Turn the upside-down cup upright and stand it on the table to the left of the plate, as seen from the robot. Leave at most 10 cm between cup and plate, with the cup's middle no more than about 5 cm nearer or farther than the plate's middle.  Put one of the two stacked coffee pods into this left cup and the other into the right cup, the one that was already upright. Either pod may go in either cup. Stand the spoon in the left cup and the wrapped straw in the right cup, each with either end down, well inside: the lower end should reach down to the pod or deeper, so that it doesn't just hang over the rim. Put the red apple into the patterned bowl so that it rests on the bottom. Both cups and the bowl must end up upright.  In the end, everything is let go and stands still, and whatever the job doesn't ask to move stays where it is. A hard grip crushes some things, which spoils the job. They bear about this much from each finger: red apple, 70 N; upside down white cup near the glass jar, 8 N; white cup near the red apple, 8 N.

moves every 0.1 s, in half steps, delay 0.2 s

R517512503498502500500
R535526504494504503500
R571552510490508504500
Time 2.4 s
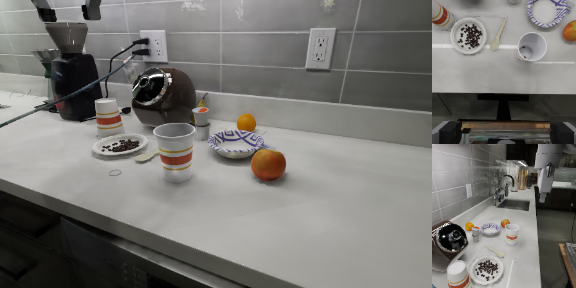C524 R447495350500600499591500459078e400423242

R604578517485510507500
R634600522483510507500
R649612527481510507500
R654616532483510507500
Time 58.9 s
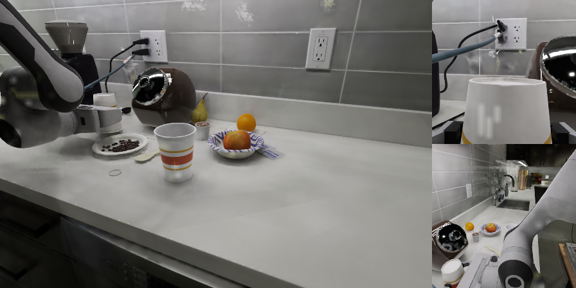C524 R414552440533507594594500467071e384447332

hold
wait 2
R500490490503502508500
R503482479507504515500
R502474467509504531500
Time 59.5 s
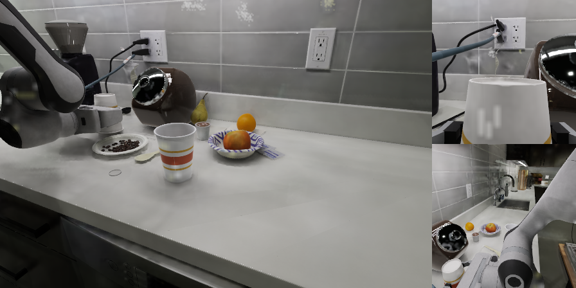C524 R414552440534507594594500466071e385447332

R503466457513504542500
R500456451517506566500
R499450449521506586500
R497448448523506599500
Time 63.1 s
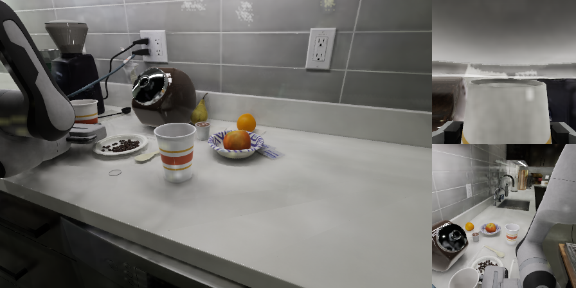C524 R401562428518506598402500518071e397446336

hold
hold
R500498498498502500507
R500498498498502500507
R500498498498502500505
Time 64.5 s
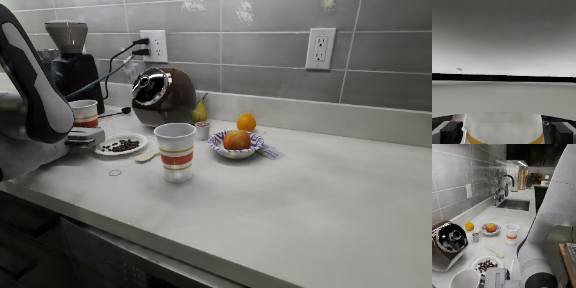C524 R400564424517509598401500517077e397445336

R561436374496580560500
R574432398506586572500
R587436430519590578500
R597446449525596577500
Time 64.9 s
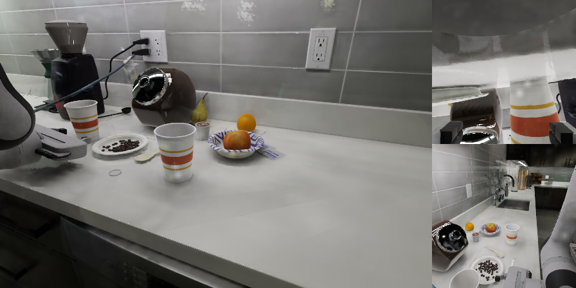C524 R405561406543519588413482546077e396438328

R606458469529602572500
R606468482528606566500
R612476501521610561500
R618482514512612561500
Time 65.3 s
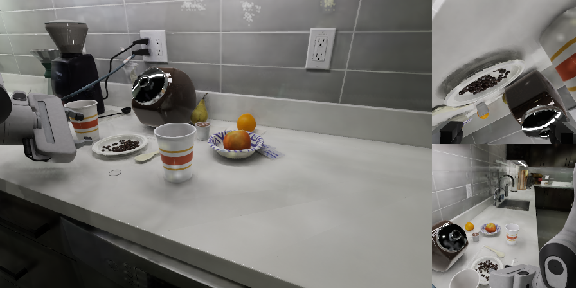C524 R419554399572532562459448575077e402430320

R629488531503610564500
R641492541495606568500
R647498552492594572500
R650506557493582578500
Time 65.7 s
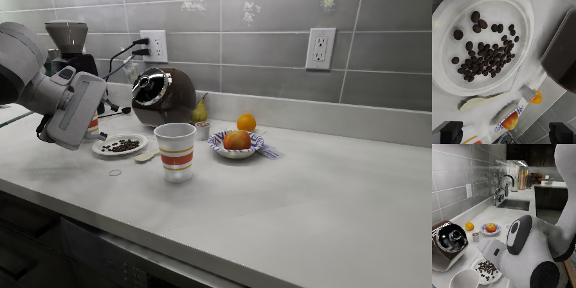C524 R436551401582555518524440576077e411429320

R645520564497566580500
R642532569502554581500
R626538570509540574500
R609540568514530567500
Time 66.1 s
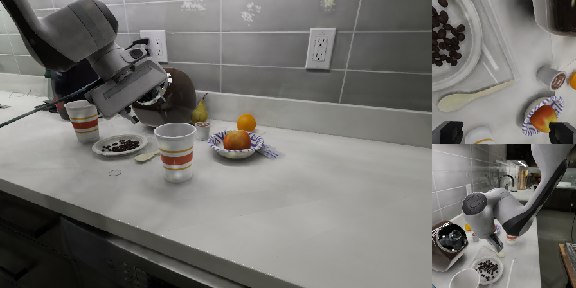C524 R460547409554583486574462555077e424431322

R584538563518520556500
R565534558518512548500
R547528549517508540500
R538522542516504534500
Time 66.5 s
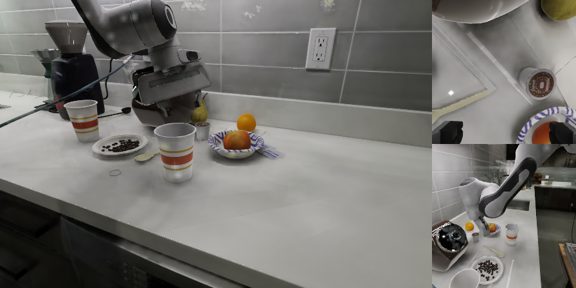C524 R479549417523597487591484539077e437437326

R528520534515502528500
R523518528512502524500
R516518524510502521500
R512516520509500519500
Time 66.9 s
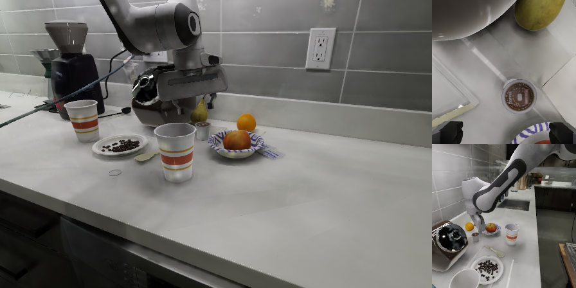C524 R486550422510599494594493535077e444441328

R505516515507498515500
R498514511504498511500
R493514507504498510500
R491514506502498510500
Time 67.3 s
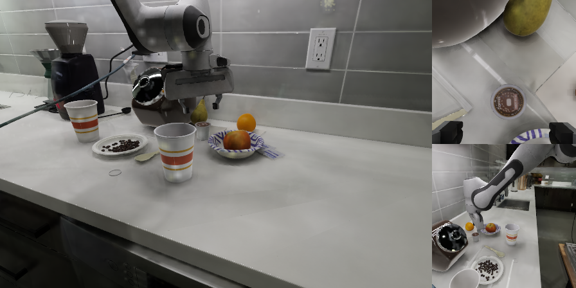C524 R490551424505600498594496533077e448444328

R491514506502498510500
R492514503502498510500
R494512503501498508500
R498508502
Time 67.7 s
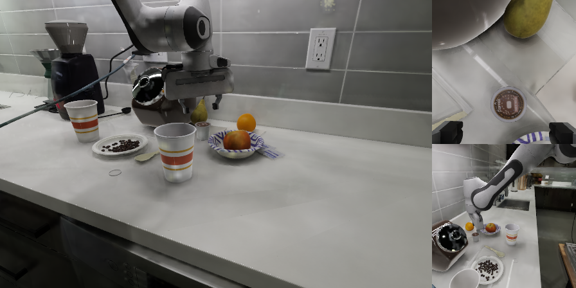C524 R490551425503600499594497533077e448444328

R500504502
hold
hold
hold
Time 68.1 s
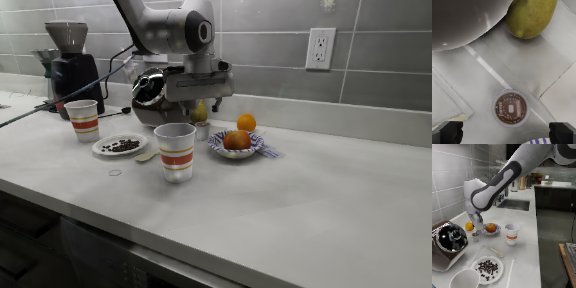C524 R490553425500600500594500534077e449445328

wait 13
R505514505
R510530510
R512550512
R513566514
R512566512
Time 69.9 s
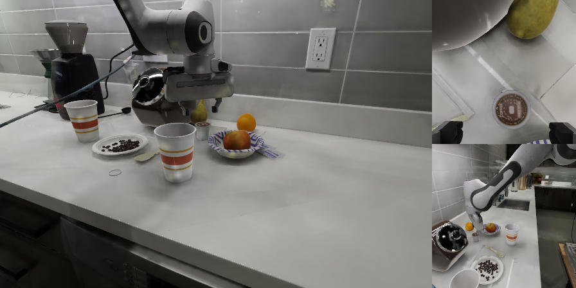C524 R489554425500600500594501534077e450446329

R510560512
R510542512
R510524512
R510512512503498495500
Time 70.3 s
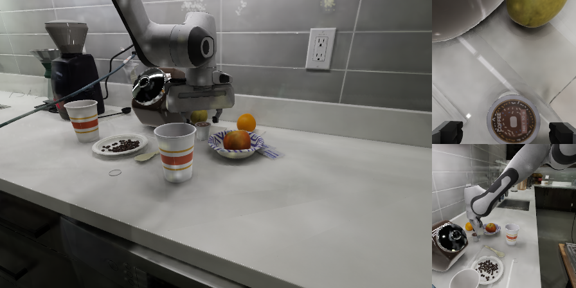C524 R490562425498600498594503533077e452450331

R510506512503498495500
R508506511503498495500
R508508509
R505508505
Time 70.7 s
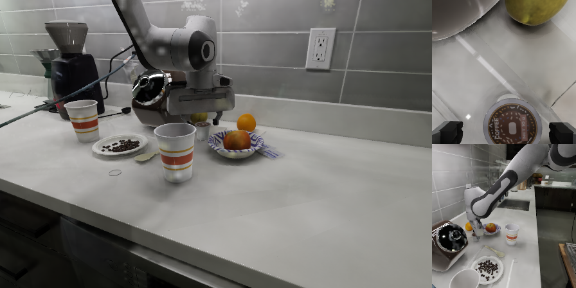C524 R490563426498600499594502533077e452451332

R505508503
R502504502
hold
hold
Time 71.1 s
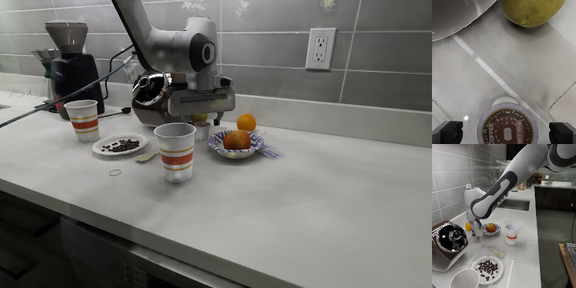C524 R491564426499600500594501534077e452452332

hold
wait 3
R500498498500502500495
R500498498500502500495
R500498498500502500495
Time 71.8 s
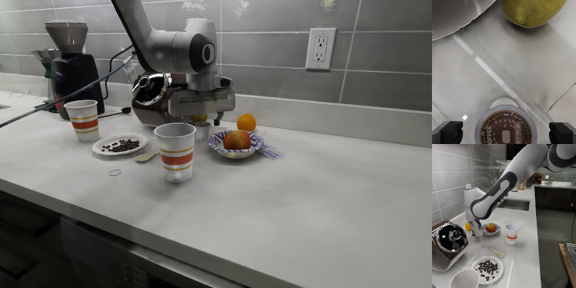C524 R491564427500600500594500534076e452452332

R500498498500502500495
R500498498500502500495
R498498498500502500495
R498498498500500500495
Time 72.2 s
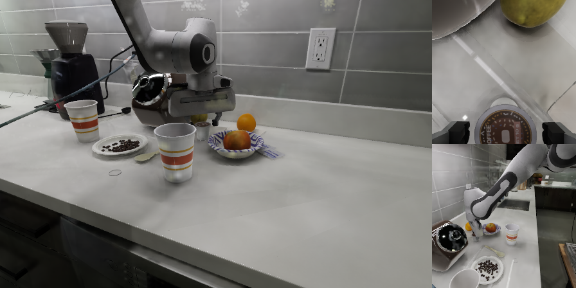C524 R491564427500600500594500534062e452452332

R498498498500500500495
R498498498500500500495
R498498498500500500495
R498498498500500500495
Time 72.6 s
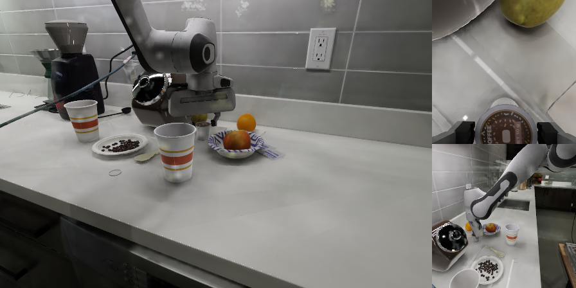C524 R491564427500600500594500534055e452452332

R500498498500500500495
R500498498500500500495
R500498498500500500495
R495476497500498498508
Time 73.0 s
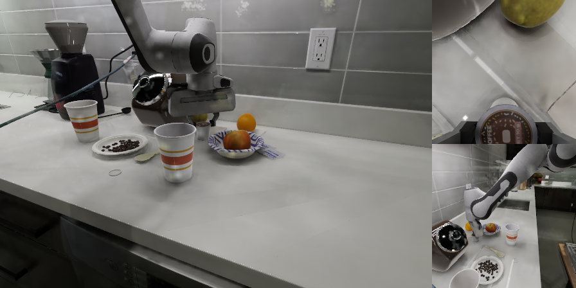C524 R491564427500600500594500533048e452452332

R491452495
R453426488495490495500
R414408474488482492500
R372402463485476493500
